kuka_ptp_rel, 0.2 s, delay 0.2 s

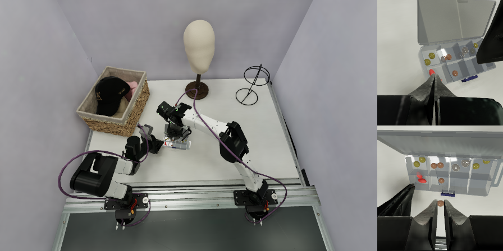R joints 51 129 118 -65 7 64, 292 83 77, 23 11 -97, -20 -97 -16, 9. L joints -16 83 10 53 22 -15, 289 149 40, 74 -59 -32, -48 -80 36, 0. Camera -170 16 945, 53 -1 -85, -3 -100 0

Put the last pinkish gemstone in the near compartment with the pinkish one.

R: PTP_REL {A1 0.09, A2 -0.09, A3 0.21, A4 -0.29, A5 0.12, A6 -0.18}
R: GRIP(0.0)
L: PTP_REL {A1 0.00, A2 0.37, A3 -0.07, A4 0.44, A5 0.00, A6 0.00}
